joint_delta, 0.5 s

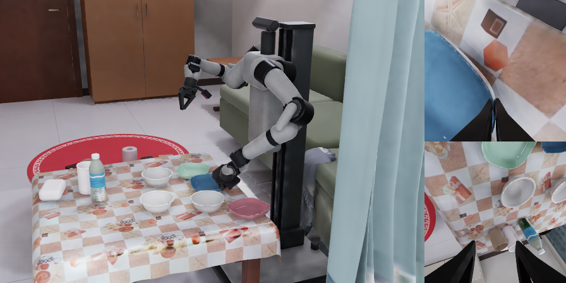R joints 46 68 80 -145 -1 -66 -72, 284 -233 282, 39 28 -88, 6 94 33, 40. L joints -13 73 -58 -117 -53 -26 -26, 228 119 25, -3 -54 -84, -47 75 -46, 3. Camera 881 1759 873, -33 -88 -34, -94 35 0

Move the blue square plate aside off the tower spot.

R494488423505421497550487 L500500500500500500500497
